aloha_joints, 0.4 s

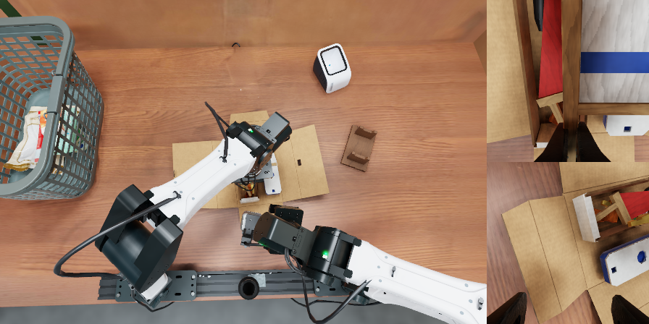R joints 65 65 39 -43 16 -20, 147 -43 98, 42 24 -88, 91 -18 38, 54. L joints -42 108 81 -61 -2 -50, 265 4 87, 5 -3 -100, 9 -100 3, 7. Camera 60 30 793, 33 -1 -95, -3 -100 0
[-0.730, 1.885, 1.416, -1.058, -0.030, -0.869, 0.07, 1.131, 1.130, 0.674, -0.746, 0.273, -0.341, 0.56]

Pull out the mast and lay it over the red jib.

[-0.745, 1.904, 1.365, -1.003, -0.047, -0.882, 0.00, 1.133, 1.244, 0.721, -0.758, 0.197, -0.571, 0.55]
